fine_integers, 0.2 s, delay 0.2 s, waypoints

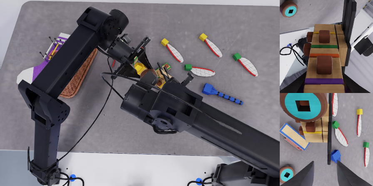R 232 -94 274, 65 -19 -74, 48 -64 59, 26. L 302 -33 245, -38 -77 -52, 45 -64 62, 31. Camera -12 -14 824, 39 1 -92, 3 -100 0
23219,-9406,27384,23704,9826,7830,2621,30231,-3269,24456,21746,3324,-7179,3107

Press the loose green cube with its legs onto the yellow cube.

23022,-9986,27766,23449,9492,7634,2712,30243,-3344,24490,21646,3404,-7158,1609
